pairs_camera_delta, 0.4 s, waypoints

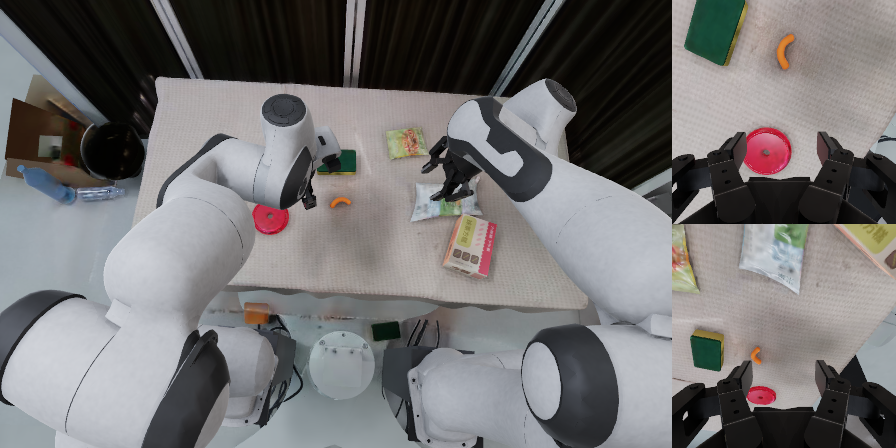R 215 -92 940, -43 34 83, 24 93 -26, 57. L -78 -79 969, 1 31 95, 40 87 -28, 62. Camera 1081, 1 -30 -95

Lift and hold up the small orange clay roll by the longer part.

R: position x=-51 y=-29 z=+57 rotation rx=+1.1 ry=-16.0 rz=-5.1 grip=-14 | L: position x=+49 y=+2 z=+71 rotation rx=+0.5 ry=-5.0 rz=-13.7 grip=-9
